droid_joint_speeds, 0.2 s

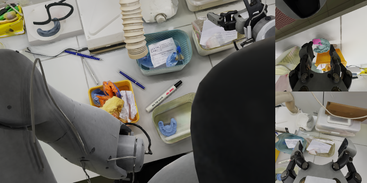R joints -89 -79 93 -125 -77 -3 63, 461 -252 192, 81 10 -58, 13 -99 1, 121. L joints -22 -85 64 -127 103 -30 -19, 191 126 40, 5 -5 -100, 38 93 -2, 50. Camera 152 102 946, 20 -6 -98, -30 -95 0

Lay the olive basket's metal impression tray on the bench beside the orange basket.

[0.00, 0.00, 0.00, 0.00, 0.00, 0.00, 0.00, 0.00, 0.14, 0.02, 0.01, 0.09, 0.07, -0.03, -0.01, 0.93]
